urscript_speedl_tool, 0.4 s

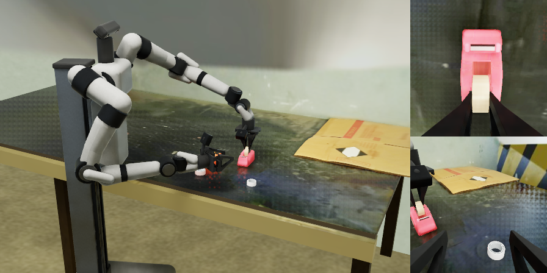R 84 701 1698, 88 0 47, 47 0 -88, 63. L 188 761 1948, 0 100 1, -92 -1 40, 17. Camera 830, 0 34 94, 100 0 0

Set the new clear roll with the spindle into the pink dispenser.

speedl(in_tool([0.000, 0.000, 0.000, 0.00, 0.00, 0.00]), a=5) # right
rq_move(74) # right
speedl(in_tool([-0.002, -0.005, 0.013, 0.01, 0.00, 0.00]), a=5) # left
rq_move(255) # left
